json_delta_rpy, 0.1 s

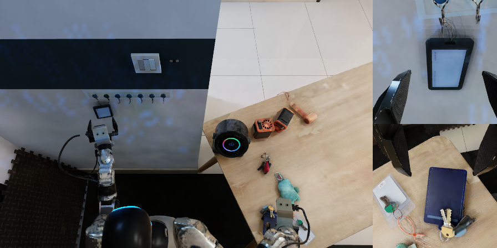R -18 -467 122, 29 -23 -93, 26 95 -15, 70. L 451 154 229, 99 9 5, 9 -99 -12, 80. Camera -56 -124 1121, 45 -5 -89, -13 -99 -1

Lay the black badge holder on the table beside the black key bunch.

{"right": {"position": {"x": 0.8, "y": -0.5, "z": -0.5}, "rotation": {"roll": -0.4, "pitch": 0.1, "yaw": 0.2}, "grip": 0.90}}
